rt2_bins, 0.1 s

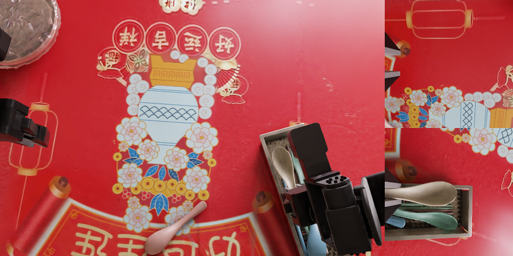R 267 -164 90, 26 10 -96, 37 -93 1, 16. L 319 302 162, 0 -25 -97, 0 -97 25, 21. Camera 151 17 851, 29 2 -96, 7 -100 0

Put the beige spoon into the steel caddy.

0 125 125 119 129 128 126 255 128 128 128 128 128 128 202
